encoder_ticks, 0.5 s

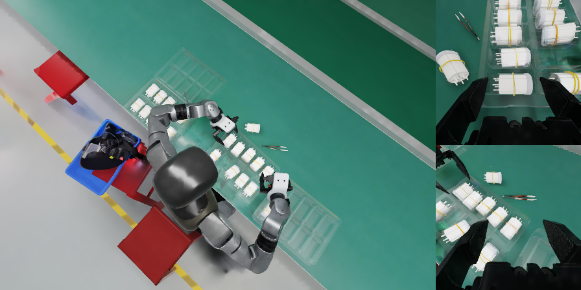R joints -16 -54 -11 -37 47 69 29, 274 -135 140, 55 56 -62, 72 -70 1, 76. L joints -34 59 -32 -5 -23 21 -62, 258 93 60, 7 -71 -70, -99 -11 1, 75. Camera 50 -86 1009, 15 19 -97, 78 -63 0
1865,1436,1924,1626,2580,2836,2378,76,1657,2724,1679,1996,1785,2288,1347,75

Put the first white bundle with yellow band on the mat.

1869,1432,1931,1636,2579,2850,2379,77,1671,2695,1657,2043,1816,2245,1363,76
